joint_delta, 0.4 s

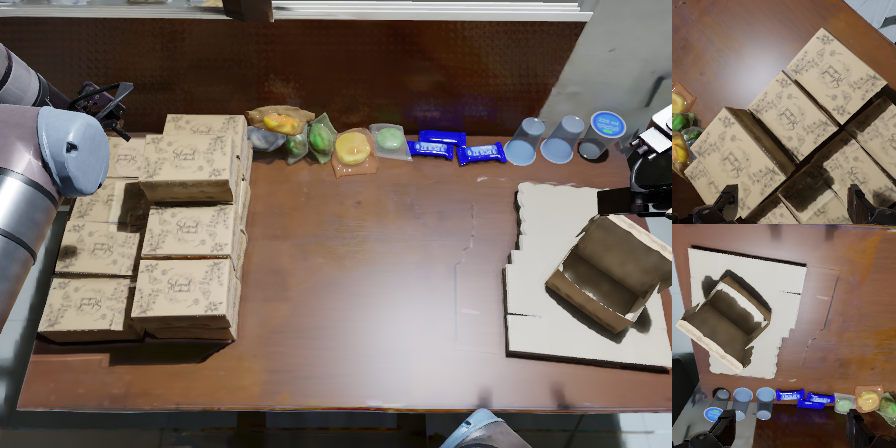R joints 46 -127 112 -94 -70 -42, 370 -354 414, 47 2 -88, -3 100 1, 87. L joints 84 -99 102 -104 -100 -53, 485 343 337, 19 -18 -97, -70 66 -26, 87. Camera 43 11 947, 49 -1 -87, 0 -100 1

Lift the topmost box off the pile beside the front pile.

L591703415490363202500
